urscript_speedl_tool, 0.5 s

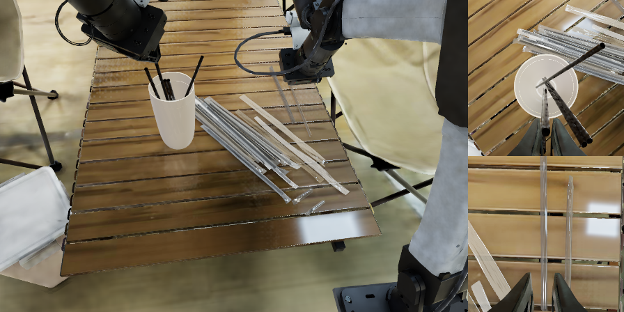R 157 480 573, -8 89 45, 98 -1 19, 17. L -113 320 431, 24 87 43, 88 -1 -48, 10. Camera 563, 4 80 60, 100 -5 0

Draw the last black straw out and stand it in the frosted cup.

speedl(in_tool([0.002, -0.001, 0.000, 0.00, -0.01, 0.00]), a=5) # right
rq_move(214) # right
speedl(in_tool([0.001, 0.000, -0.005, 0.00, -0.01, 0.00]), a=5) # left
rq_move(203) # left
